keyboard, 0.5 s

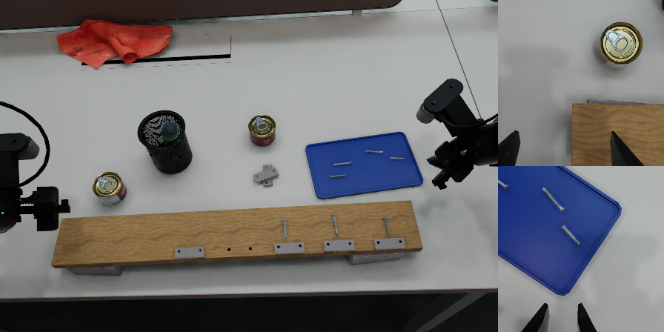R 278 607 382, -32 87 38, 75 -1 66, 20. L -363 555 281, -1 88 48, 100 1 1, 57. Camera 691, -6 85 53, 100 7 0

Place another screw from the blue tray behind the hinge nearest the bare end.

R> a9 f15 w20 q18 L> a8 r1 w3
